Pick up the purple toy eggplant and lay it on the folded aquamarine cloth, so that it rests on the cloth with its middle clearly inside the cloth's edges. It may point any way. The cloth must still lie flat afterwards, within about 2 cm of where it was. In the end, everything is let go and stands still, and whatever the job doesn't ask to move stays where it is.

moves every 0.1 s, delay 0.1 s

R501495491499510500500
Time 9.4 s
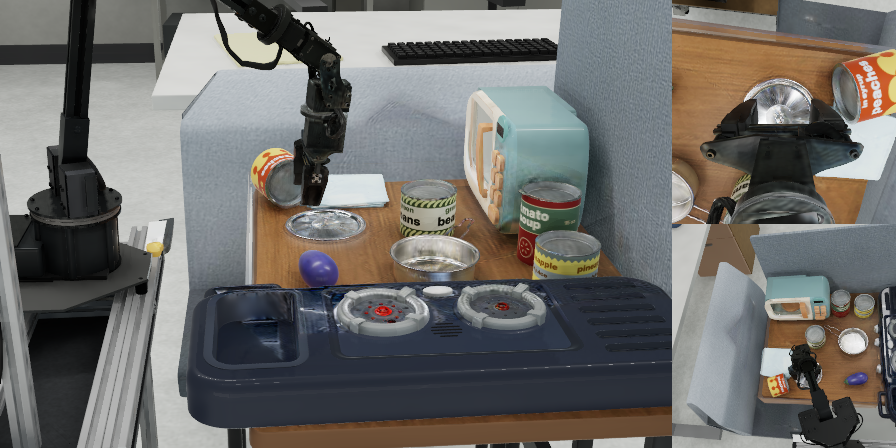C523 R490606522488599504481494598051

R501488481498521499500
R503486469497531498500
R503483460497538498500
R502486455497540498500
R503489453496540498500
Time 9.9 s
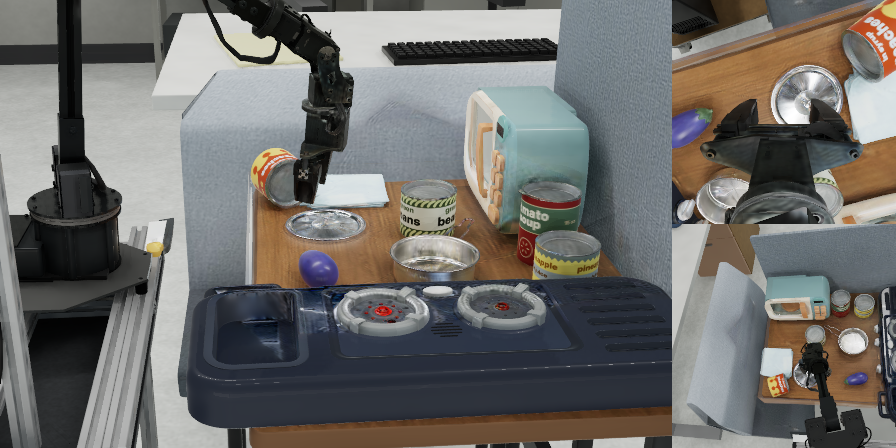C523 R493602512492600506527496596051

R502493452496540498500
R502496452496540499500
R502500452496540499500
R502503452495541498500
R499507461496533499500
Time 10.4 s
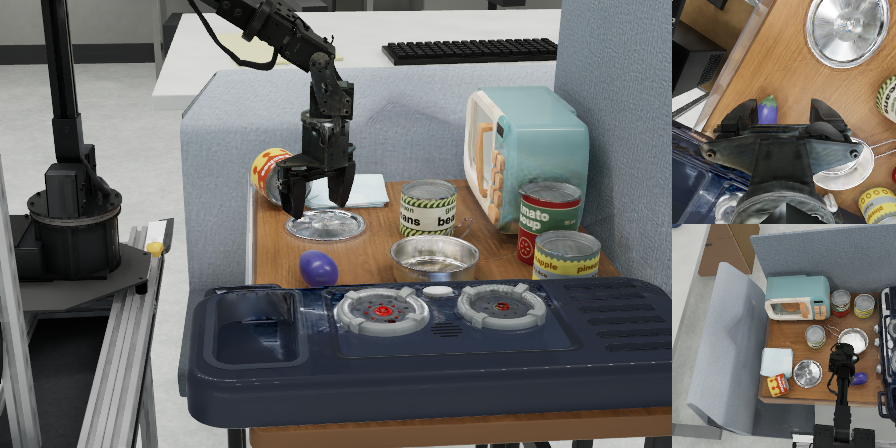C523 R495600491496600505583501556051

R500509471497524499500
R499506484498513499500
R498503492499504500500
R497501496
R498500497
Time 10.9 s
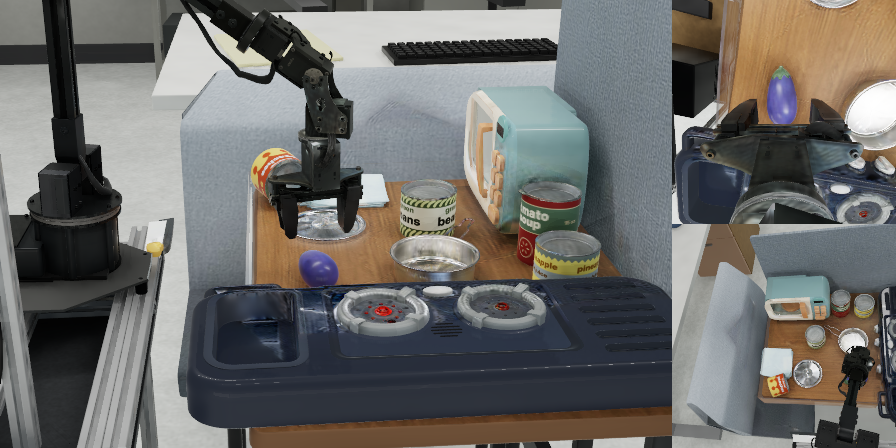C523 R496602482499600503595500531051

R498501497
R498501498
hold
hold
hold
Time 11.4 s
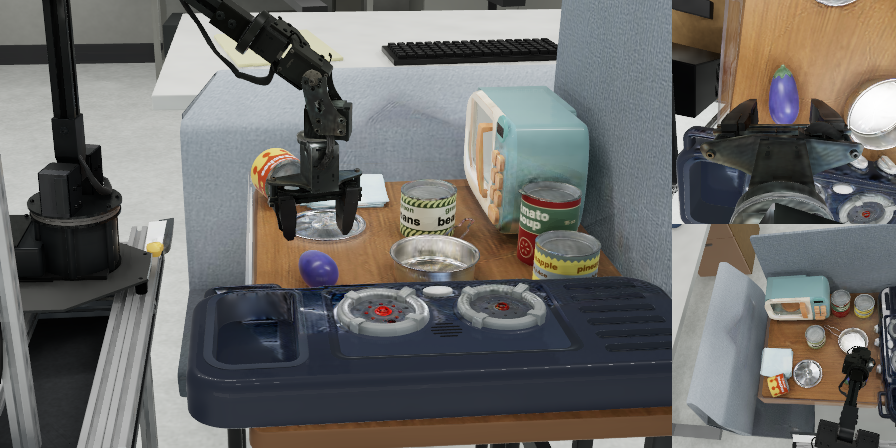C523 R495602482499600502595500531051

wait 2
R501511498
R503520496
R500526497
R498528498
R497522500
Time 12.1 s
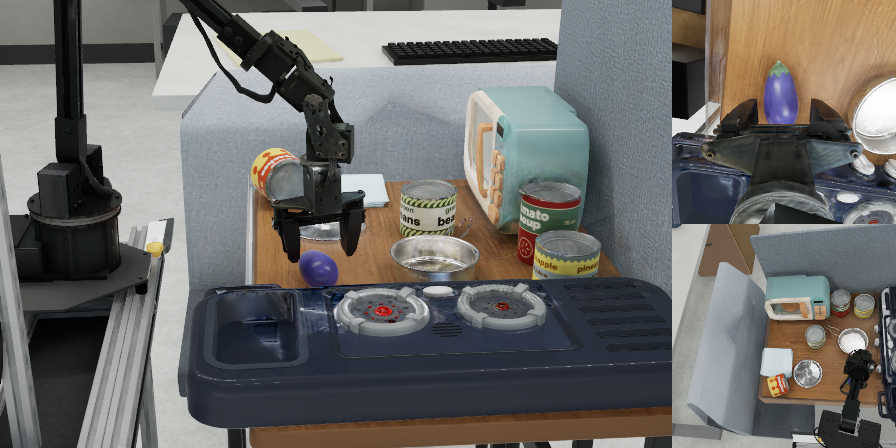C523 R496609481501600502596499529051

R497518501
R499510501500499501494
R499504501500499501494
R499501501500500501488
R500501501500500500488
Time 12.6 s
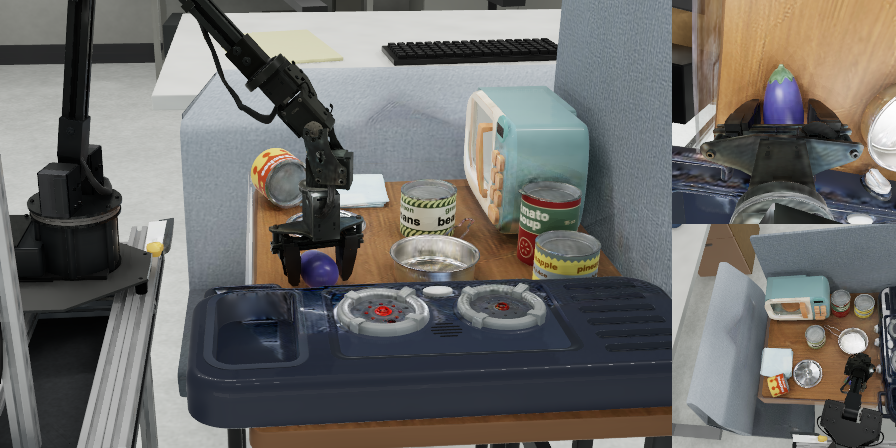C523 R496615480500600501596500529044

R499501501500499500488
R500501501500499500488
R500501501500500500488
R500500500500500500488
R500501500500499500504
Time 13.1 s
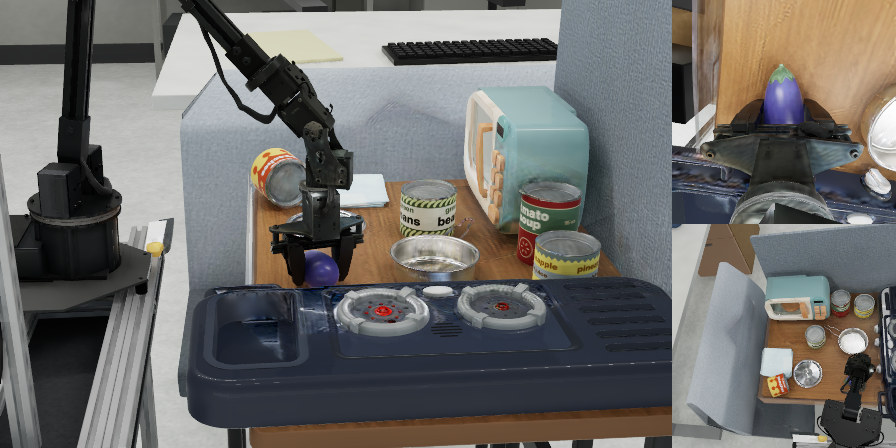C523 R496615480500600501596500529037

hold
R500489501
R500478500
R500466502
R502457503
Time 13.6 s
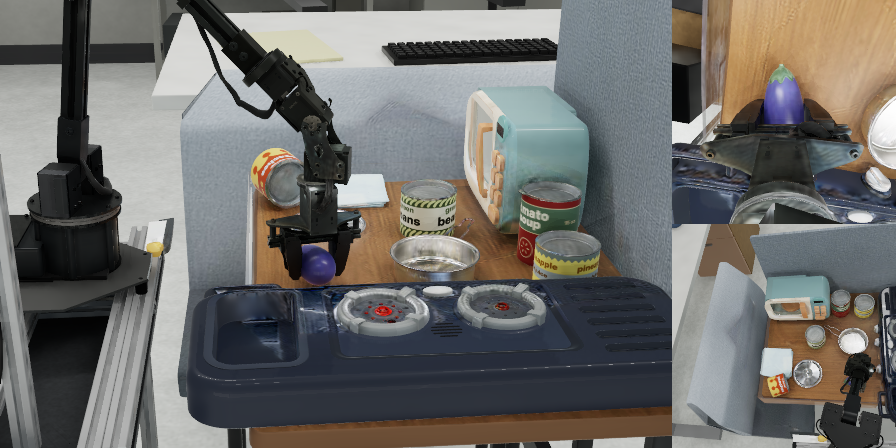C523 R494612481497600502596502529037

R505470502
R504486501
R500495501
R500497501
R500497501
R500497501
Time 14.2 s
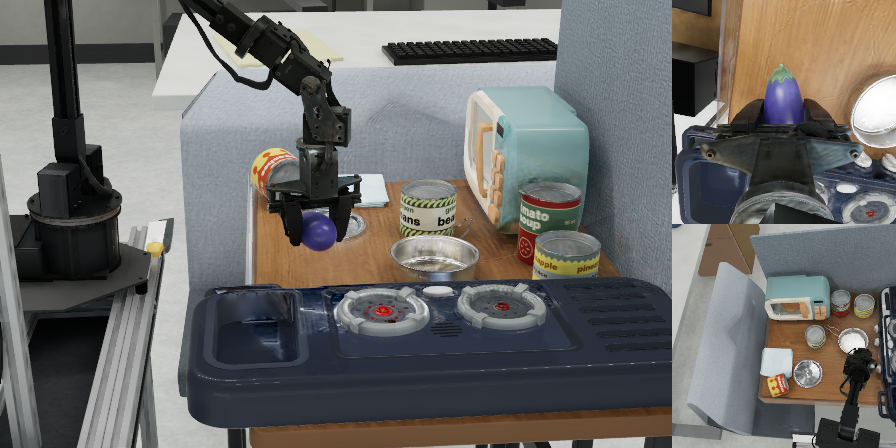C523 R495604481499600502595500530037

R501497500
R502497500
hold
hold
hold
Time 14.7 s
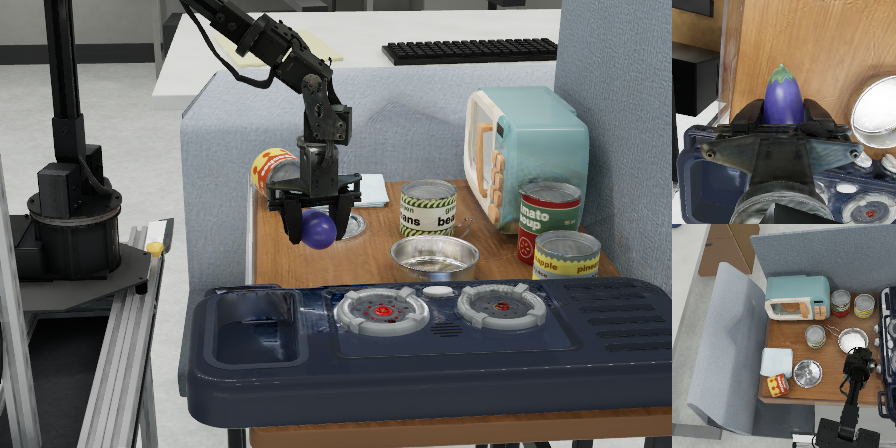C523 R495603481499600502595501530037

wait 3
R502495515500495500500
R504489530500489500500
R507488548500483500500
R508489560500479499500
R508494568500476500500
R507499569500475501500
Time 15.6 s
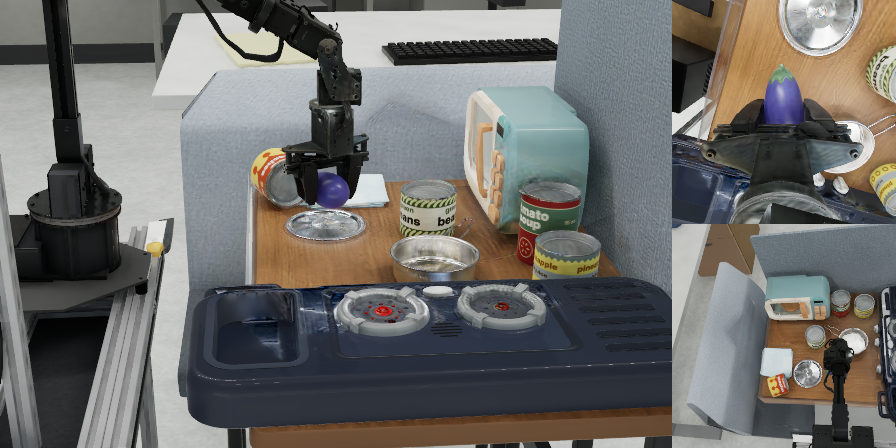C523 R499597499500600501587499549037

R505505568500476501500
R504508567500476502500
R503512567499476502500
R503516565499477502500
R502526562499476502500
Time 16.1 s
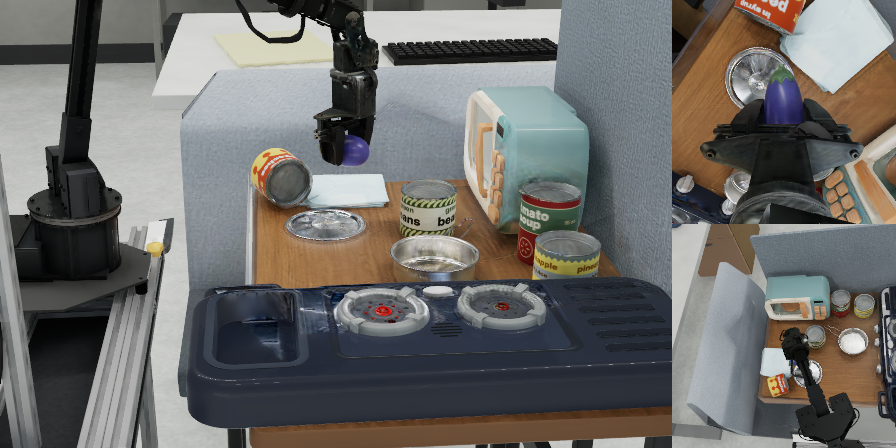C523 R504597530501600502564498577037

R502534559499476502500
R500538539498481502500
R498537522498486502500
R499528509499492501500
R501519503
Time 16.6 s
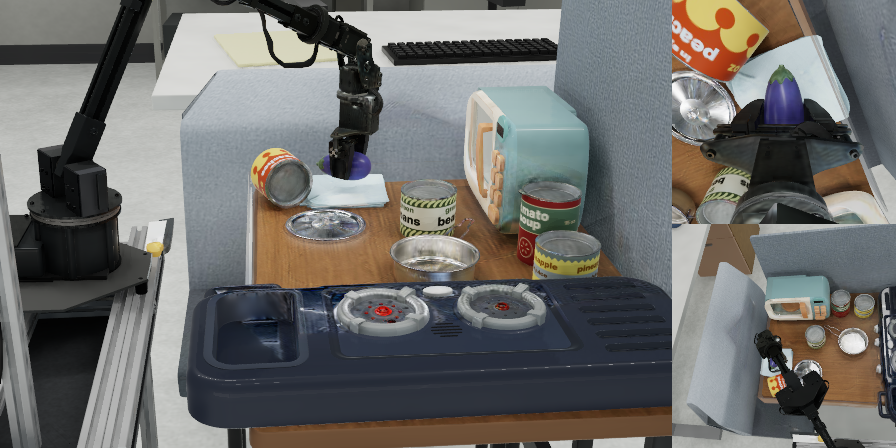C523 R504610549496600499538502592037

R501512501
R501509500
R500507500
R500505500
R501504500
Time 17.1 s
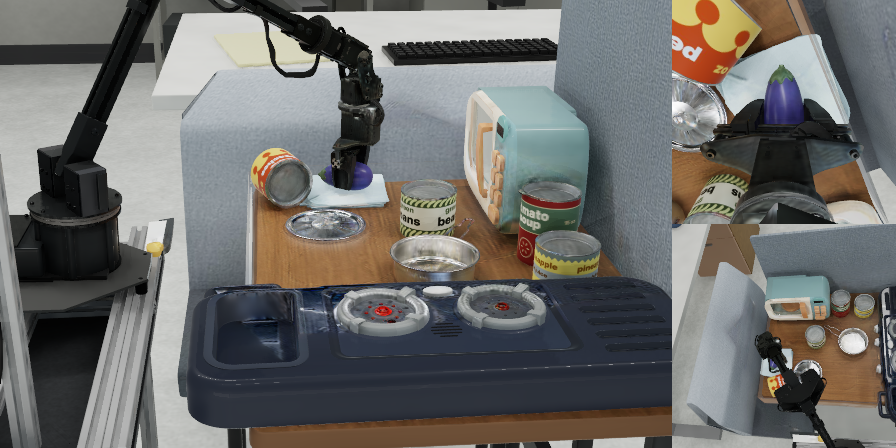C523 R505613550497600500538501593037

R501504500
R500503500
R501502500
hold
R500501500500500500515
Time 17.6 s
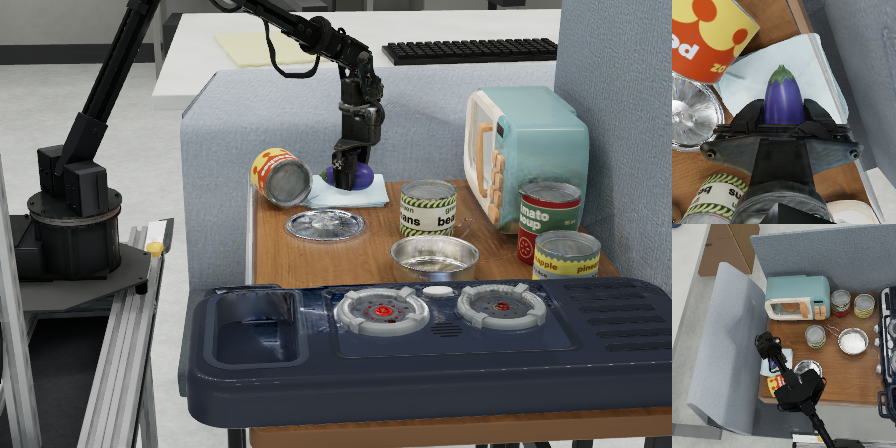C523 R505614550498600500537500593037

R499501500500500500515
R500501500500500500510
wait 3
R500487500
R500474500
R499459500
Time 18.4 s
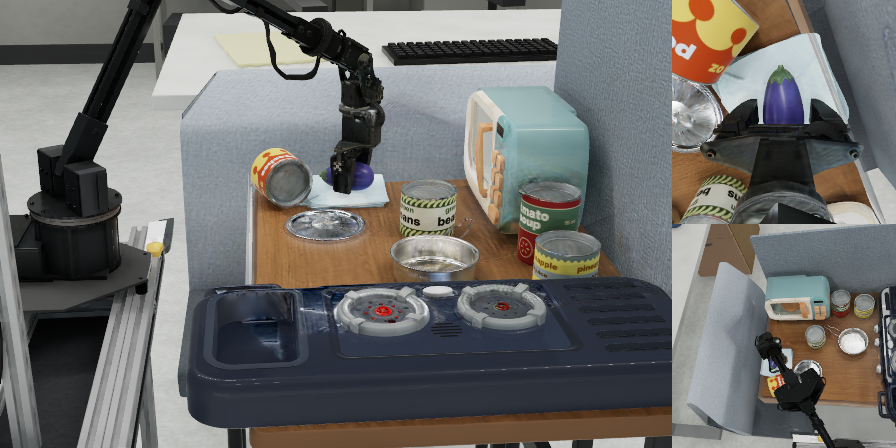C523 R505614550497600500537501593050

R501443501
R502459502
R501483501
R499496499
R498499499
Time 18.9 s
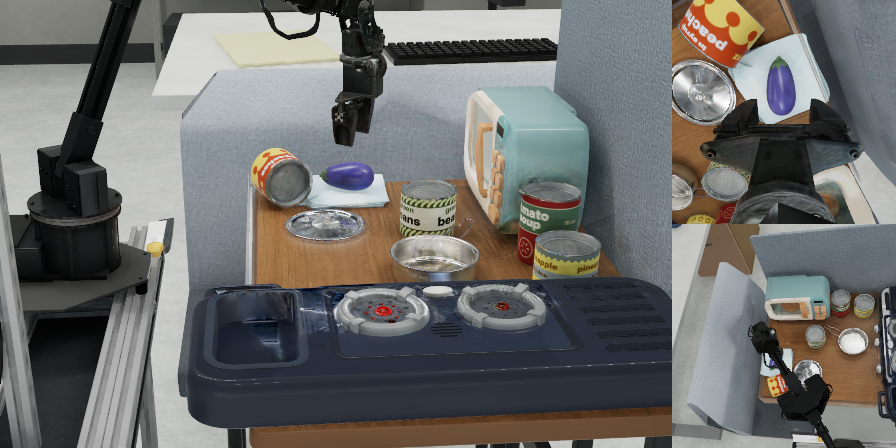C523 R506598551499600502537499593050

R498499498
R498498498
R498499499
hold
hold
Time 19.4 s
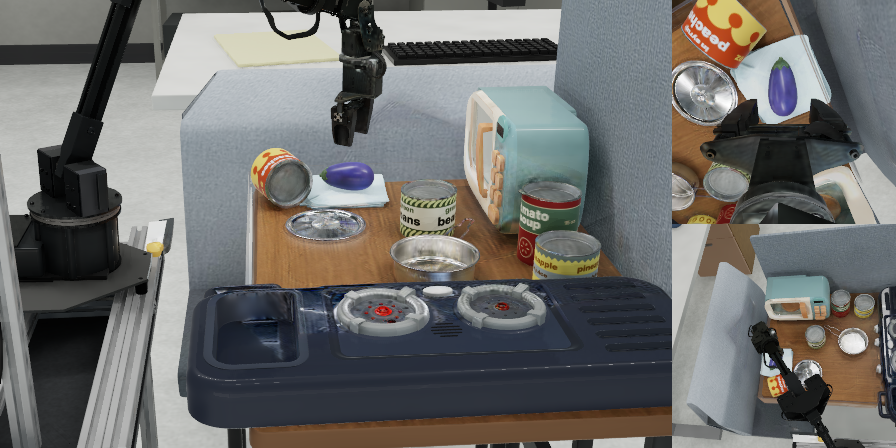C523 R505598551499600501536500593050

hold
hold
hold
hold
hold
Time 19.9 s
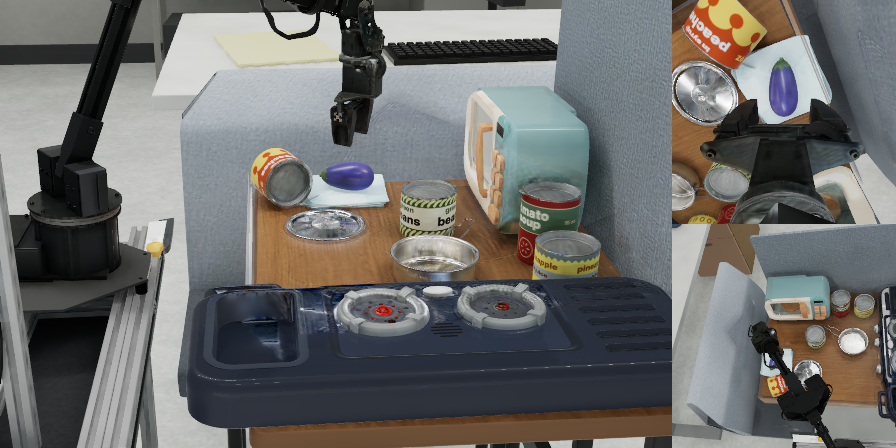C523 R505598550498600501536500593050

hold
hold
hold
hold
hold
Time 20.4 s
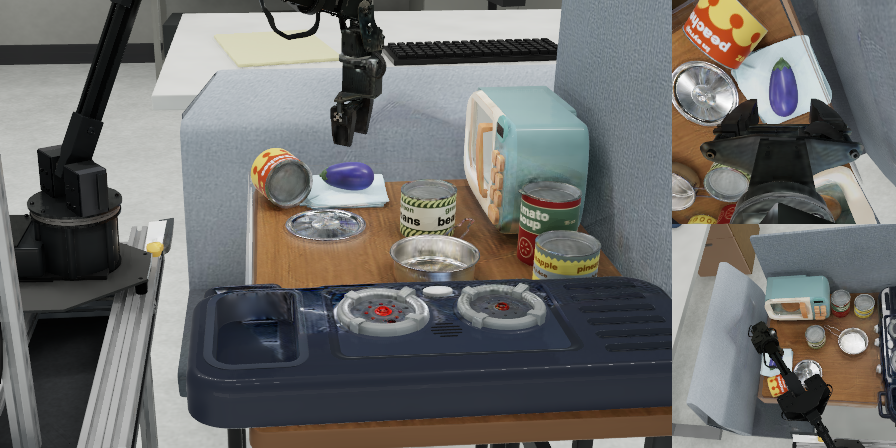C523 R505598550498600501536500593050

done
